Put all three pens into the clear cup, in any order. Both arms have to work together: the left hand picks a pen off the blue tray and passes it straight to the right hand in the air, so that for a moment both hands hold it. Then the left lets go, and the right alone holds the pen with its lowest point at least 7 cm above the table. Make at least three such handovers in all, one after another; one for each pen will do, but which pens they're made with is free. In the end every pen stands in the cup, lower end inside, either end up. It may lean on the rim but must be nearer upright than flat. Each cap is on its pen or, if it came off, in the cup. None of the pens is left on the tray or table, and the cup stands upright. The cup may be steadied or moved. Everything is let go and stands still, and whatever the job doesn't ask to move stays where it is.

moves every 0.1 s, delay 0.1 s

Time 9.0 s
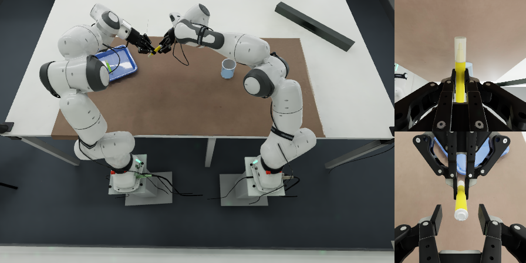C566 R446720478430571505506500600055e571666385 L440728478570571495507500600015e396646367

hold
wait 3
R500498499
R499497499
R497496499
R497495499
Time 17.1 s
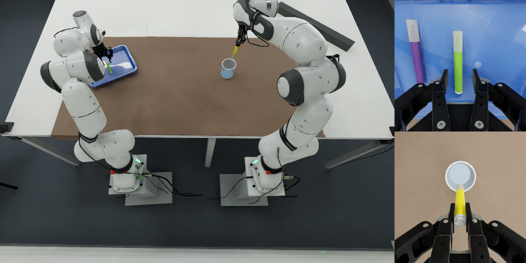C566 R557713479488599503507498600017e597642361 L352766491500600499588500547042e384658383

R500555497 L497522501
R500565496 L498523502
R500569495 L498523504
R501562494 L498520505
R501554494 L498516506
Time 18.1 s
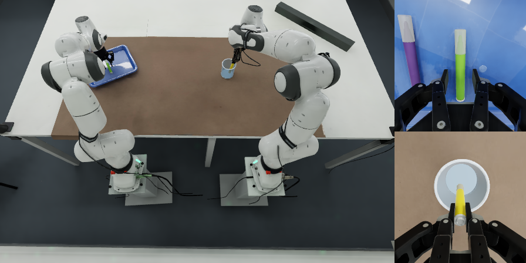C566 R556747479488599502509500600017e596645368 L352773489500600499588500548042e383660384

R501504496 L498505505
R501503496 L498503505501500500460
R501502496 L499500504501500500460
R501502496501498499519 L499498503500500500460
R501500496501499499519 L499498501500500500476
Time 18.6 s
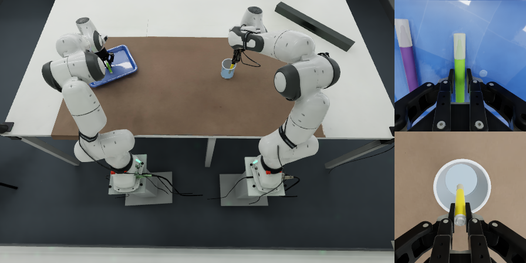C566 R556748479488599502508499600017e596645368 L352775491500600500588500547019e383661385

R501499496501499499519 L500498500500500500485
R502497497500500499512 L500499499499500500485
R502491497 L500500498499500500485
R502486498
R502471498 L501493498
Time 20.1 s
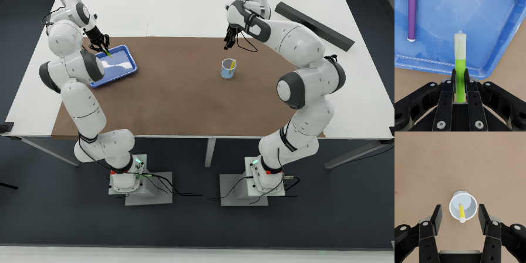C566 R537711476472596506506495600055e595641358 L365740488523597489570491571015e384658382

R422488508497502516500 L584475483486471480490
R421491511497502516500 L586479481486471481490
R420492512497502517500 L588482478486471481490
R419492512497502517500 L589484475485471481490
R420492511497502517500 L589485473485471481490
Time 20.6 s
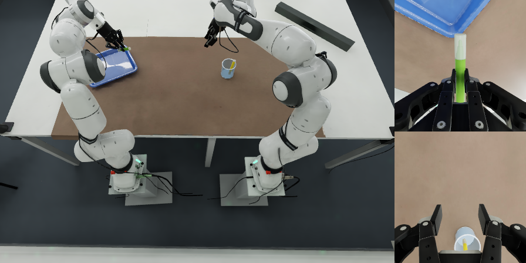C566 R509706474455589506505496600055e591643362 L396732487552585487539490592015e386655380

R420494511497502517500 L587488475487473484490
R419495511497502517500 L586491476489475487490
R419500511497502517500 L580493478492482492490
R418503512497502517500 L573495479495488496490
R420511512496502515500 L555496482497492499490
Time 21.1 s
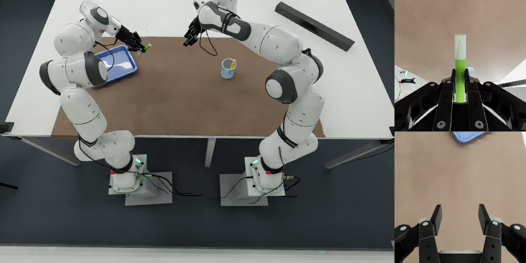C566 R484704474441581506506496600055e587647368 L425729483569571491514498599015e391650373

R421516513496502514500 L539496486498494500490
R428525514496502510500 L521497489499494500490
R434531515496502508500 L510497491499494500490
R447532516496502505500 L505497492499494499490
R457530517497502503500 L504497493499494499490
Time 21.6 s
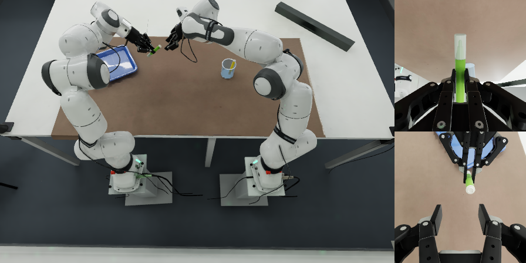C566 R456712474431572506506498600055e577656378 L439729480570571492512499599015e396647370

R470523517497502502500 L504497493499495499490
R479517516498502501500 L504497493499495500490
R488510515 L503497492499496500490
R492507512 L503497493499497500490
R494505511499503499500 L502499495
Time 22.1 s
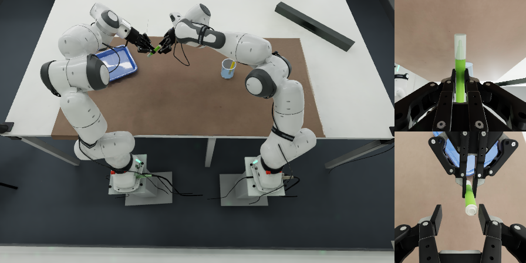C566 R447718475429570504505499600055e572664384 L440728479571571494508500600015e396646368

R496505510499503499500 L502502498
R496505510498503499500 L501503500
R496505509 L500503502
R496504507 L500502503
R498502504 L500501503
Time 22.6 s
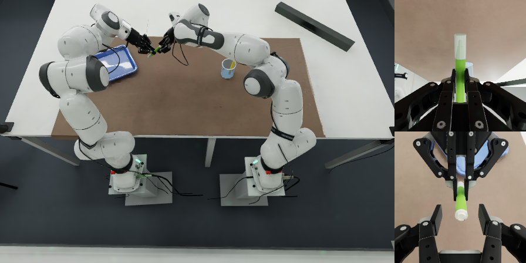C566 R446719477430571505508500600055e570665385 L440728477570571495507500600015e397645366

L500501503
R501498498 L500501503
R502497497 L500501503
R502498497 L500501503
R502499497 L501501503
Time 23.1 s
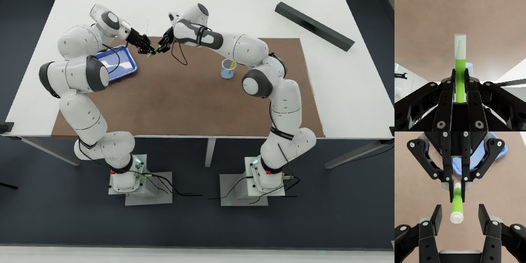C566 R445720479429571505508501600055e569667386 L440728478570571495507500600015e397645366

R502500498 L501501503
R502500498 L501500503
R502500498 L500500503
R502500498 L500500502
R502500498
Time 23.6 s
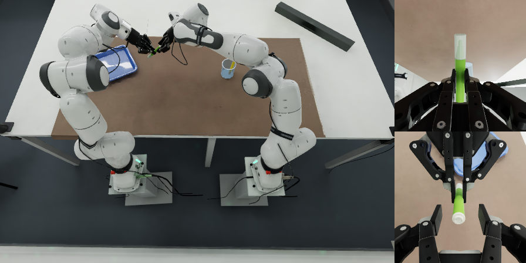C566 R445720478429571505508501600055e569667386 L440728478570571495507500600015e396646367

R502500498
R502500498
R502500498
R502501498
R502501499
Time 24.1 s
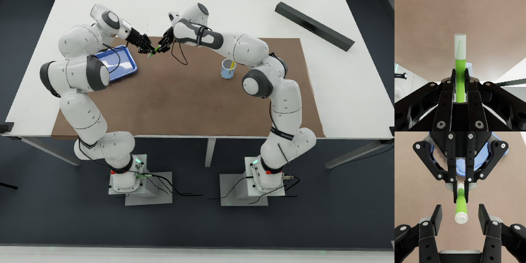C566 R445719478429571505508501600055e570667386 L440728479571571495507500600015e396646367

hold
hold
hold
hold
hold
R500499501500500501460
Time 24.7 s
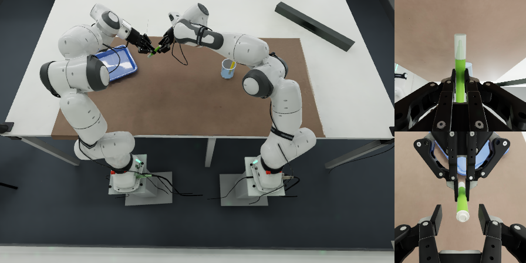C566 R446720478430571505508501600055e570666385 L440728479571571495507500600015e396646367

R500499501500500501460
R500499501500500501460
R500500501500500501461
R499500500500500501476
R499500499500499500483
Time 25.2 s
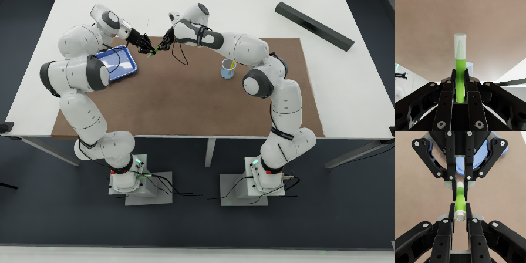C566 R446720478430571505508501600017e570666385 L440728478571571495507500600015e396646367

R499500499500499500483
R499500499500499500483
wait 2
L499499500500500500527
L499499500500500500527
L499499500500500500527
L499499500500500500516
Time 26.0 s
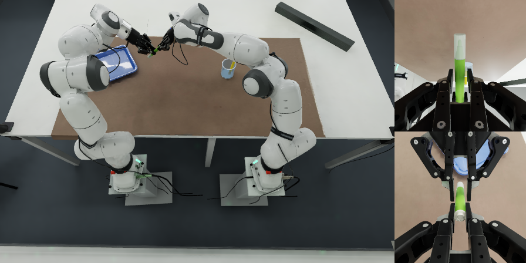C566 R446720478430571505508501600017e570666385 L440728478571571495507500600032e396646367

R505495501 L495495500
R510490501 L490490500
R528481501500500499490 L474481501500501501500
R545474500500500497490 L459473502501502502500
R568474500498500490490 L437478503504508507500
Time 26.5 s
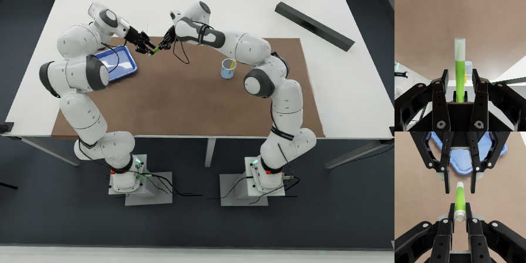C566 R449717479430571505507501600017e572665385 L437725479571570495508500600042e396646367

R584477499497499483490 L421486503507515512500
R593484501496499478490 L414501505509520515500
R596491504496500475490 L414514509509523516500
R594496506495502474490 L416526512509524517500
R590497508495502474490 L418533515509525517500
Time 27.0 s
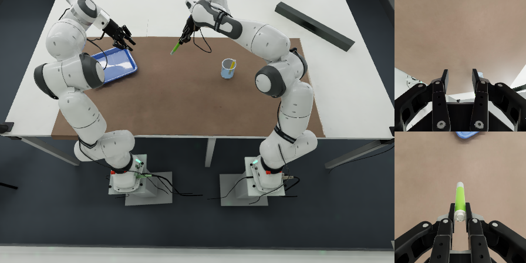C566 R481710480448586499503504600017e581656380 L408720478558581490528491596042e391647369

R588496511496502474490 L418534515510525517500
R586494513496502475490 L418532514510525517500
R586495514496502475490 L416530513510525517500
R586495515496502475490 L415530514511525518500
R580499516497501478490 L416532515512524518500
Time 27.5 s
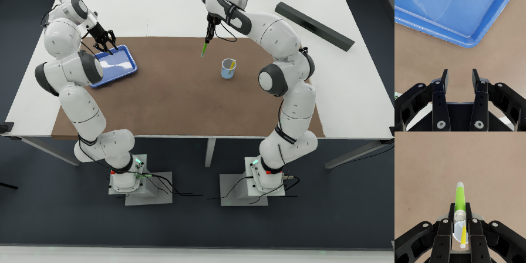C566 R514710481478597493504508600017e585655380 L380730480538592486557489582042e386652375

R574502517497501481490 L417535515512524518500
R561506516499500487490 L420541514512525518500
R551507515500500492490 L422547512512525518500
R535506512501499496490 L433554509510522516500
R525504508 L443559506508518514500
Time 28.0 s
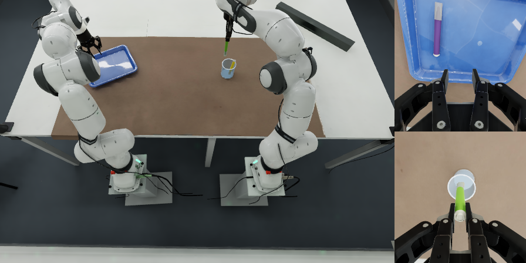C566 R542710485500599489508511599017e587656383 L348742484513599493581493558042e382655378

R514503504 L462556503505512510500
R507501503 L476552502503508507500
R504499502 L487539502502505504500
R503498502 L493528503501503504500
R503498502 L494516503501502503500
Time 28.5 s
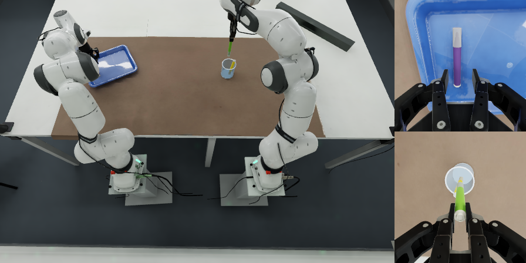C566 R548712486501599488508512599017e589656383 L334763485503600498590498545042e378658381

R503498502 L495508503501501503500
R502499502 L495504502502501503500
R501499502 L495504503502501503500
L495504502502501503500
L496504501501501503500
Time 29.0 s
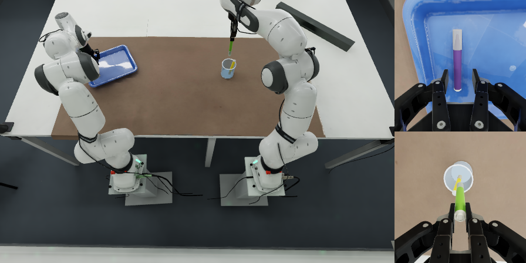C566 R549711486502599489507511599017e589655382 L334765485502600499590498544042e378659382

L497504500
L499502500
hold
hold
hold
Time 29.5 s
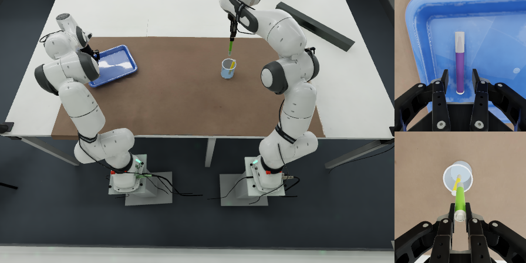C566 R549711486502599490507510599017e589655382 L333766485500600500590500543042e378659382

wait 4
R500510501 L498505499
R500520501 L498510499
R501539500 L497516499
R502553498 L498521500
R503562497 L498522501
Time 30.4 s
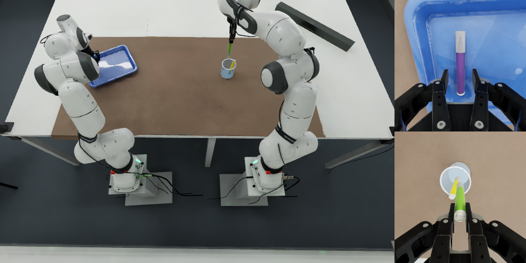C566 R548718488502600490507509599017e589655382 L332768485500600500590500543042e378660382

R504564495 L499521502
R504557495 L499516503
R504549495 L499512503
R503536497 L499507503
R502527499 L499505503
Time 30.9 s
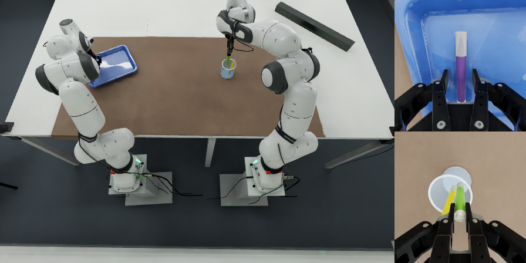C566 R549741487503599490507510599017e589655382 L332773485500600499590500543042e377661384

R502517500 L499504503
R501511502 L498503503
R501507502 L498504502
R501504503 L498504502
R501503503 L499503502500500500460
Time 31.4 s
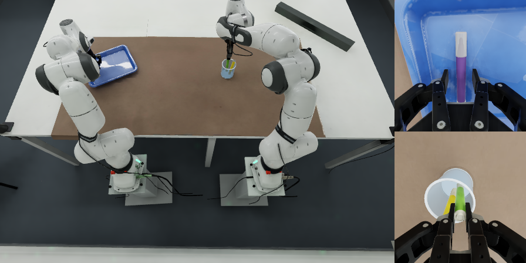C566 R549746486503599490506510599017e589655382 L332773485500600500590500543042e377661384

R501502503 L499503502500500500460
R501502503500501501519 L499501502500500500460
R501502503500501501519 L499500502500500500477
R501502503500501501519 L499499502500500500485
R500502502500501501512 L499499502500500500485
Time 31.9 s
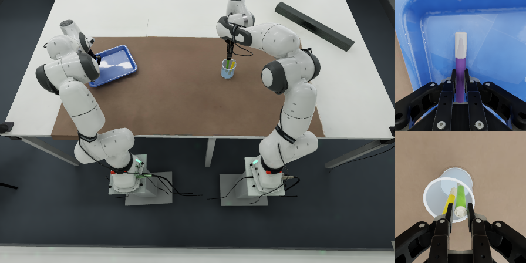C566 R549746486503599490507510599024e589655382 L332774485500600499590500543015e377662384

R498497501 L499499502500500500485
R497492500
R497477500 L500493501
R498462501 L500487500
R496445499500501501500 L502468499499499499490
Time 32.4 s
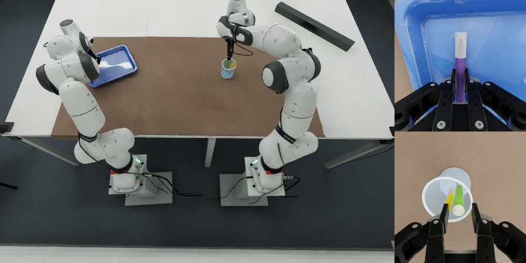C566 R549745487502600491507509599036e590655382 L332774486500600500590500543015e377662384

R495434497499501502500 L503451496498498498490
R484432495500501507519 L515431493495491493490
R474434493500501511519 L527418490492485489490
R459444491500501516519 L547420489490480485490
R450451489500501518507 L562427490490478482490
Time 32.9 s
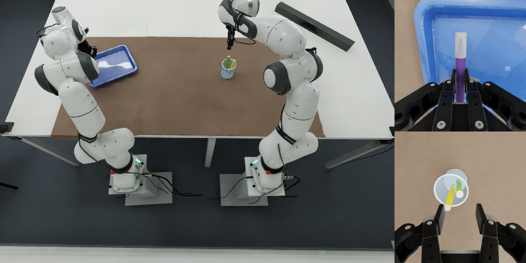C566 R545723488497600494507506600051e590653380 L334756486505600495585498552013e378660382

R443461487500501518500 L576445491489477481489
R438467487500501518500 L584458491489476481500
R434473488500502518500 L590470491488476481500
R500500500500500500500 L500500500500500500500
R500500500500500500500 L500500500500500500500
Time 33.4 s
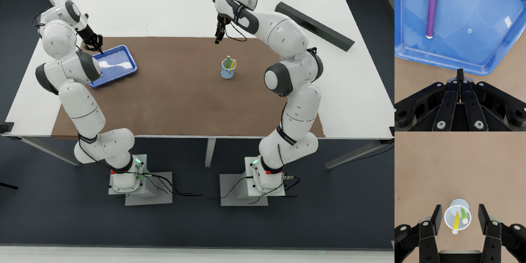C566 R527711485479598497505504600055e590651377 L358738485526596488565491575000e380658381

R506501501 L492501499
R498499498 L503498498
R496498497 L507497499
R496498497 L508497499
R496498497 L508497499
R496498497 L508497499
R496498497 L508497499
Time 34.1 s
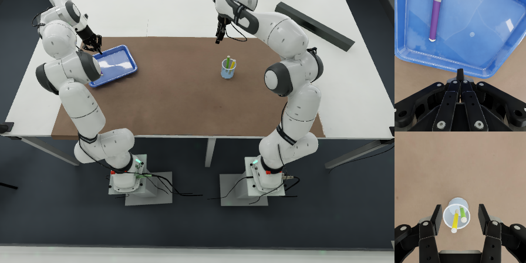C566 R528712486480598497506504600055e590651377 L355739485524596489565492575000e380658382

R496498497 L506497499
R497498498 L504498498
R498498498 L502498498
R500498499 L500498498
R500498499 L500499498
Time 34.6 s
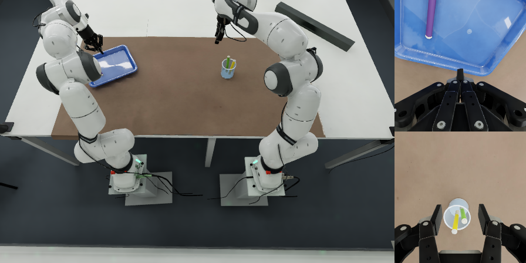C566 R527712486480598497505504600055e590651377 L357739485526596489565491576000e381658382

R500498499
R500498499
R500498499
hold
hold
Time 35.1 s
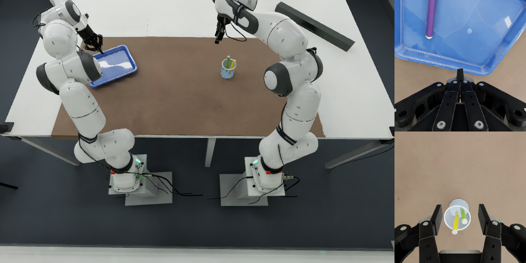C566 R527712486479598497505504600055e589652377 L357738485526596488566491575000e381658382

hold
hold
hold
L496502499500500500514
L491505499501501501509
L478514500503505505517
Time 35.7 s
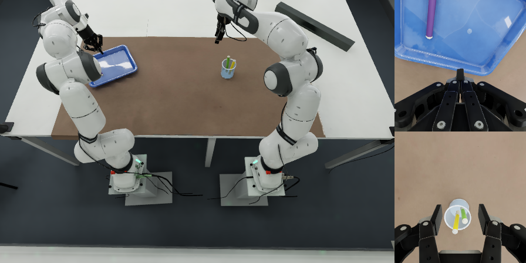C566 R527711485479598497505504600055e589652377 L357738485526596488566491575001e381658382

L467523501505509509505
L456536503508514514518
L450545503510517517510
L455551502510518518518
L462553500509518517509
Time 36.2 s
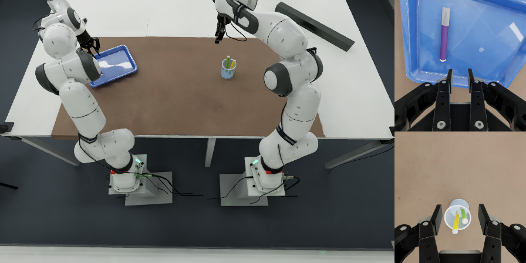C566 R527711485479598497505504600055e589652377 L344748486514599494576493564027e380658381

L475547498506513513515
L485540497504508508505
L492528498502504506505
L493520500502503505500
L494513502501502504500
